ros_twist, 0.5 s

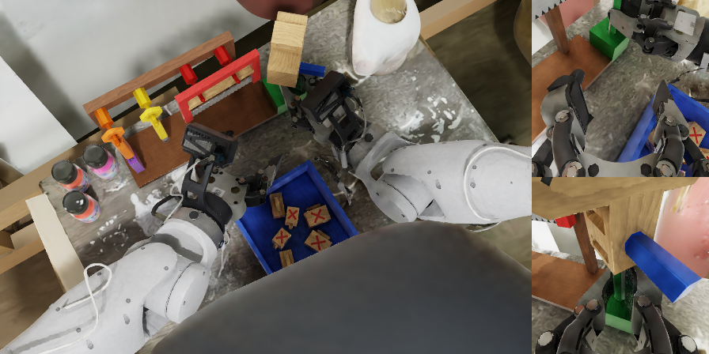R 499 -156 75, 91 41 -8, 41 -91 0, 11. L 411 -69 82, 56 -73 -40, -72 -67 21, 68. Camera 181 7 1022, 19 -8 -98, -38 -92 0

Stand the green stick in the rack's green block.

right_twist: {linear: {x: 0.000, y: 0.000, z: -0.009}, angular: {x: 0.00, y: 0.00, z: 0.00}}
right_gripper: {position: 0.000}
left_twist: {linear: {x: 0.000, y: 0.000, z: 0.000}, angular: {x: 0.00, y: 0.00, z: 0.00}}
left_gripper: {position: 0.068}
